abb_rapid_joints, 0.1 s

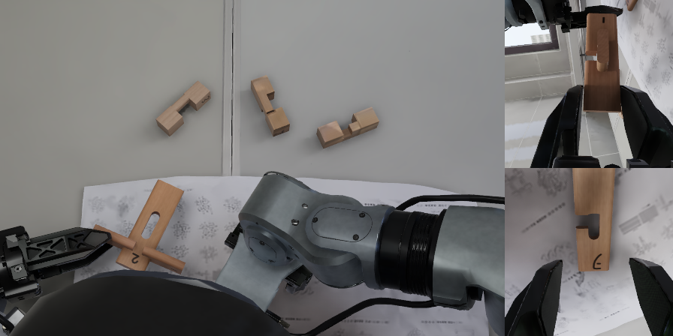R joints -89 -33 91 -6 -8 14 68, 227 -17 38, -3 3 -100, 42 91 1, 47. L joints -4 53 4 11 87 -65 42, 215 144 84, 46 -88 -15, 1 17 -98, 28. Camera 72 -23 737, 34 5 -94, 16 -99 0
T_ROB_R: MoveAbsJ [-89.5,-33.1,90.7,-5.7,-8.0,13.7,67.7], vmax, fine, tool0;
T_ROB_R: g_MoveTo 47.2;
T_ROB_L: MoveAbsJ [-4.1,52.8,4.4,11.2,87.0,-65.3,42.3], vmax, fine, tool0;
T_ROB_L: g_MoveTo 27.7;

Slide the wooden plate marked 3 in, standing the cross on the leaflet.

T_ROB_R: MoveAbsJ [-87.9,-31.5,92.1,-3.0,-9.3,13.1,65.7], vmax, fine, tool0;
T_ROB_R: g_MoveTo 47.7;
T_ROB_L: MoveAbsJ [-4.4,53.0,4.4,11.4,86.9,-65.6,42.2], vmax, fine, tool0;
T_ROB_L: g_MoveTo 0.0;
